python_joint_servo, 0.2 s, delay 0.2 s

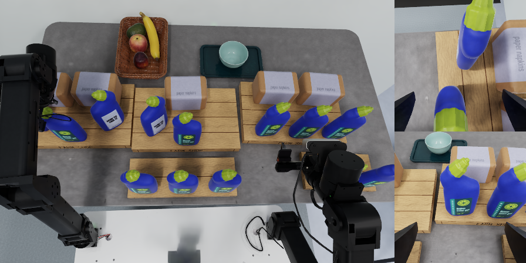R joints 2 38 66 -65 2 2, 198 -304 297, 79 -1 -61, -1 -100 0, 87. L joints 4 103 110 -88 -28 -78, 343 410 239, 8 49 -87, 99 -9 5, 87. Camera -7 8 932, 37 -7 -93, -4 -100 6
right.servo_j([0.030, 0.659, 1.150, -1.126, 0.032, 0.027])
right.gripper.move(0.087)
left.servo_j([0.078, 1.796, 1.925, -1.529, -0.494, -1.363])
left.gripper.move(0.087)

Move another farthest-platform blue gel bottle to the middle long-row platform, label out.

left.servo_j([0.225, 1.966, 2.284, -1.604, -0.487, -1.037])
left.gripper.move(0.088)
